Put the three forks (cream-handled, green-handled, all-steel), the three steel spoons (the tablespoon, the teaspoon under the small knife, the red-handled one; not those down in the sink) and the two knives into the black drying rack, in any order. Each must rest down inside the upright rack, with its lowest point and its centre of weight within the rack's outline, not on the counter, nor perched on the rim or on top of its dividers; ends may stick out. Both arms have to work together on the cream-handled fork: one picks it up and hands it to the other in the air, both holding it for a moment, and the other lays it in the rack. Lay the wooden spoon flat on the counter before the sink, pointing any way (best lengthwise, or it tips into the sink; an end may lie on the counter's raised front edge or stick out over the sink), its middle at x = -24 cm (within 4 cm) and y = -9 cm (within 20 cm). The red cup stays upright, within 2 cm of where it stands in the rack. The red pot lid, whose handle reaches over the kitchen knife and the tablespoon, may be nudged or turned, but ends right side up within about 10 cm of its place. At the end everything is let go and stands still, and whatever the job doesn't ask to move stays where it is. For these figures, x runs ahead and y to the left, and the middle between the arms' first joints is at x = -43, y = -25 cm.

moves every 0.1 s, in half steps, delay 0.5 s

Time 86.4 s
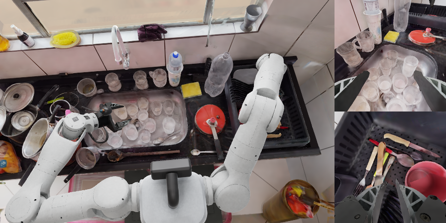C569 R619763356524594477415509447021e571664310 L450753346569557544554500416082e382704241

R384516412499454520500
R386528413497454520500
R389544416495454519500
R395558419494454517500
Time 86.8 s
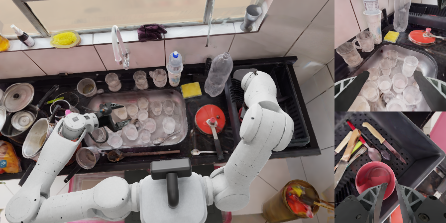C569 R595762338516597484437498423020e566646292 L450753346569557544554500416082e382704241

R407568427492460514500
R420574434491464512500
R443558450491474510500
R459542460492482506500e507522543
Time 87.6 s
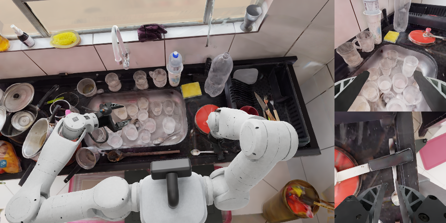C569 R554779308501599485494485401020e564642285 L450753346569557544554500416082e382704241

hold
R496524499
R494548499500502500500
R495548495
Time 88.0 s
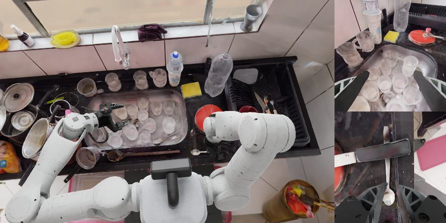C569 R550783305500598482500482402020e565645291 L450753346569557544554500416082e382704241

R497540497
R498532500
R500528500
R500516502
R500504502
R499500504502500500479
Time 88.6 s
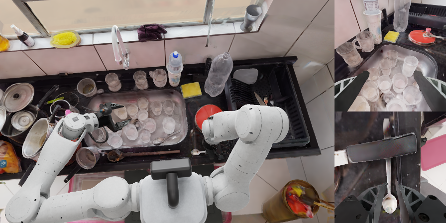C569 R549791304500598483500483402020e564650298 L450753346569557544554500416082e382704241

R500500502502500500479
R500500500500500500492
R500500500500500500493
R500500500500500500493
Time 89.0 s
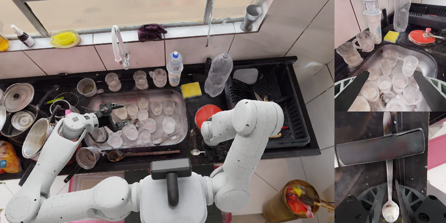C569 R549796304500598482500482402020e564654303 L450753346569557544554500416082e382704241

hold
hold
hold
hold
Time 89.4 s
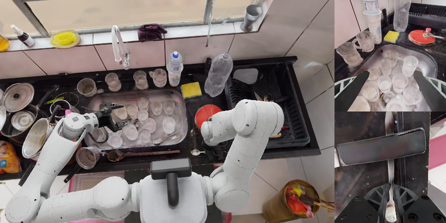C569 R549796304500598483500483402007e565654303 L450753346569557544554500416082e382704241

R487488501499500510493
R477478500501500521493
R460480502500502516493
R444486500500502508493
R432490501500498506493
R432494499
R442472500501498504493
R454450501
R470446503
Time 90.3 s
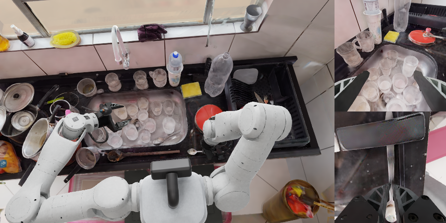C569 R543793305490598483501483402007e568652300 L450753346569557544554500416082e382704241

R483454502
R494474500
R498492500
hold
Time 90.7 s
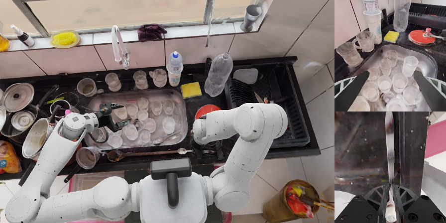C569 R530788305486598483502483402007e565651299 L450753346569557544554500416082e382704241

hold
hold
hold
hold
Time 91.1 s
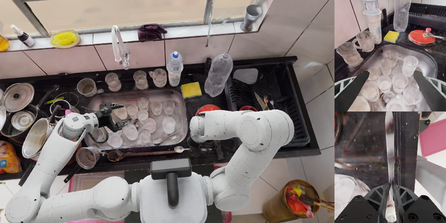C569 R527781305486598483502484401007e566646292 L450753346569557544554500416082e382704241

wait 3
R517478504
R537458509500500498493
R563434520505500497493
R583418523507498496493
R603428533509500496493
R618444539511500497493
R628470539511500497493
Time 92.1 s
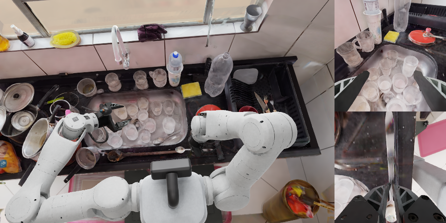C569 R529778305487597482503482402007e568645288 L450753346569557544554500416082e382704241

R633490538509500496493
R636498535507502496493
R638498535507502496493e539518492
R640500534507500496493e540520498
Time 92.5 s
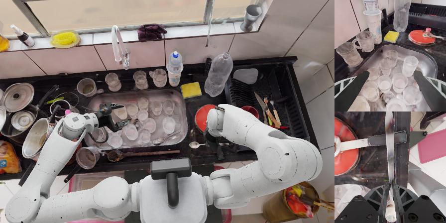C569 R548764309490598485505486401007e575641270 L450753346569557544554500416082e382704241

R638500533507500496493
R640500534507502496493
R640500532507500496493
R625520528507500496493
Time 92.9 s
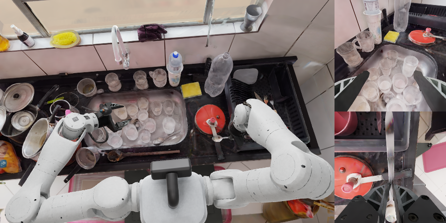C569 R575761316493599491507492401007e582642264 L450753346569557544554500416082e382704241

R611538525505500495493
R567572513e534538546
R532596504e530540551
R510588494
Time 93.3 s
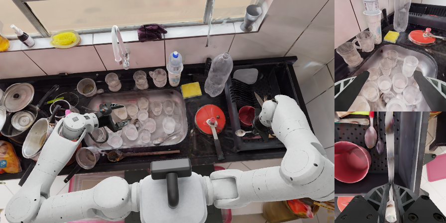C569 R603761323496600497509497400007e590647265 L450753346569557544554500416082e382704241

R505564497
R503544503
R502538500
R504520501500500498514
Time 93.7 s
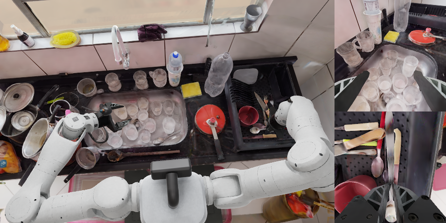C569 R621772328498600500510501401007e598654271 L450753346569557544554500416082e382704241

R504506501500500500512
R503500503502500500509
hold
hold
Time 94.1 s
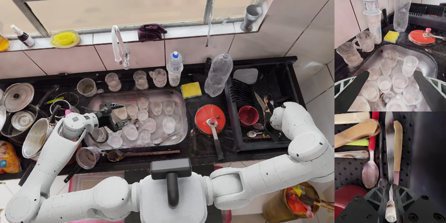C569 R621785327498600499510500400007e603661276 L450753346569557544554500416082e382704241

hold
hold
hold
hold
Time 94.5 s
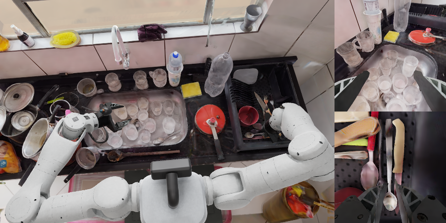C569 R621786327498600500510500400018e604662277 L450753346569557544554500416082e382704241

hold
R500470500
R500442500
R499402506500500498540
R496378507500500498540
R493374521501500496540
R491384527501500496530e446456484
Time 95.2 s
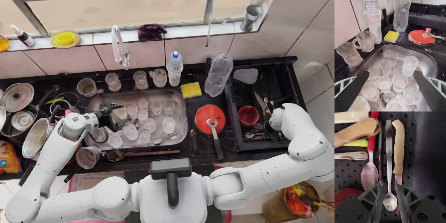C569 R622785327498600500510500400018e603661276 L450753346569557544554500416082e382704241

R489412526503498497518e456468493
R496436517501500496507
R496470507
R500488506
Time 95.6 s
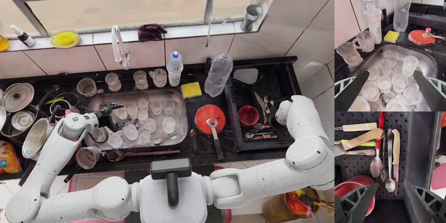C569 R621766328498600499509499400057e596652271 L450753346569557544554500416082e382704241

hold
hold
hold
hold
